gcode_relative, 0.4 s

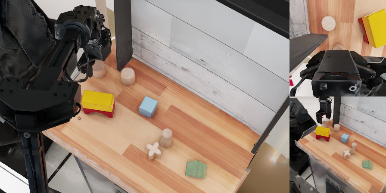R 352 172 51, 1 -1 -100, -100 -1 -1, 55. Camera 13 -169 869, 36 23 -90, 54 -84 0

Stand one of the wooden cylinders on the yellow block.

G91 G1 X-0.1 Y0.2 Z-0.7 A0.0 B0.0 C0.0 S55.7
